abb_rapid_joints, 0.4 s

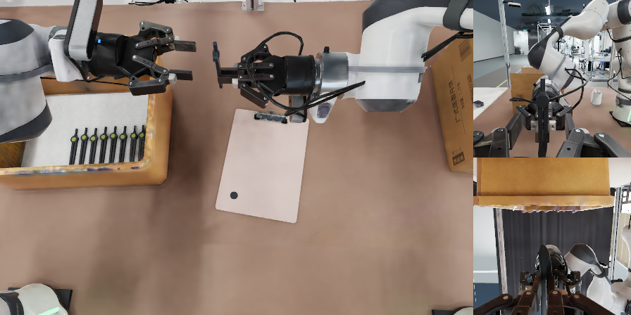R joints 17 24 19 -113 112 116 34, 481 44 332, -3 100 4, -100 -3 -3, 12. L joints -20 4 -2 -128 -100 110 133, 475 101 387, -1 -100 -9, -100 1 0, 56. Camera 134 -24 853, 33 7 -94, 4 -100 -6
T_ROB_R: MoveAbsJ [16.8,24.5,19.2,-112.5,112.0,115.6,34.4], vmax, fine, tool0;
T_ROB_R: g_MoveTo 12.4;
T_ROB_L: MoveAbsJ [-20.0,4.1,-2.0,-128.2,-99.8,109.6,132.5], vmax, fine, tool0;
T_ROB_L: g_MoveTo 55.9;

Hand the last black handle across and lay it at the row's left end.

T_ROB_R: MoveAbsJ [16.3,27.1,19.6,-110.2,114.0,114.2,34.5], vmax, fine, tool0;
T_ROB_R: g_MoveTo 0.2;
T_ROB_L: MoveAbsJ [-22.0,9.3,-3.9,-123.2,-103.8,113.6,133.8], vmax, fine, tool0;
T_ROB_L: g_MoveTo 55.7;
